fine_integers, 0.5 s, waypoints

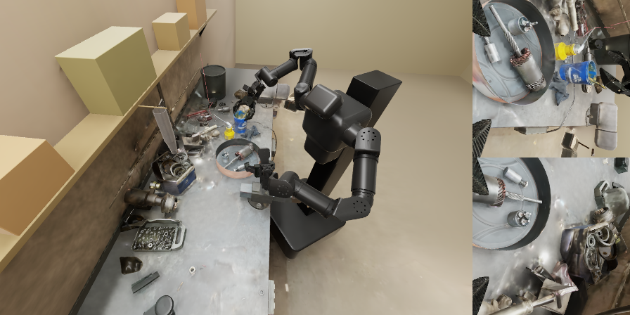R 305 -440 239, 72 25 -64, 35 -94 3, 95. L 365 -73 220, -29 -82 -50, -94 34 0, 95. Camera 793 544 1060, -30 -61 -74, -90 44 0
30497,-44008,23910,-26942,-5044,-12649,9460,36477,-7286,22039,12552,-17791,7295,9460

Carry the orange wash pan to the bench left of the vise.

30791,-44484,23539,-27119,-4504,-12599,9460,36481,-7283,22032,12488,-17789,7330,9460
